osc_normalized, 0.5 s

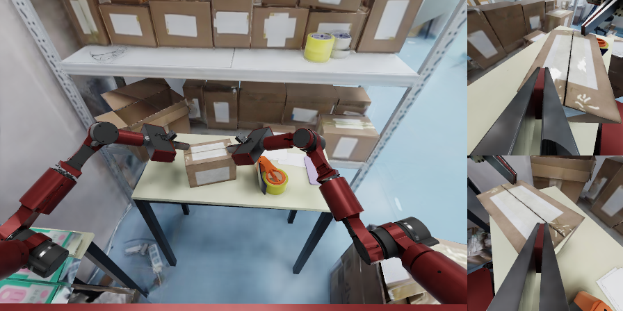R 700 11 150, 43 72 -54, 86 -51 0, 0. L 713 183 150, 40 -73 -55, -88 -48 -1, 0. Base. Head 0 45. Camera 93 -1 717, 71 0 -70, 0 -100 0

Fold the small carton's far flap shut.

[0.002, 0.003, -0.015, 0.006, -0.002, -0.001, 1.00, 0.002, 0.001, -0.015, -0.007, -0.002, 0.005, 1.00, 0.000, 0.000, 0.000, 0.000, 0.000]
